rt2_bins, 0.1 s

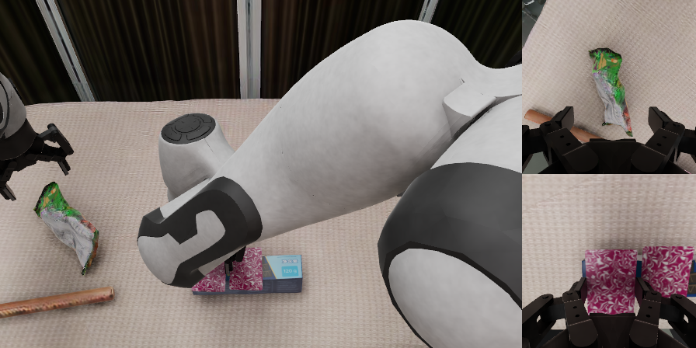R 339 94 67, -13 0 -99, 2 -100 0, 54. L 439 385 176, 0 0 -100, 58 -81 0, 85. Camera 7 0 821, 58 0 -82, 1 -100 0

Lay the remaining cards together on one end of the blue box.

0 128 128 128 128 128 128 49 128 128 128 128 128 128 0
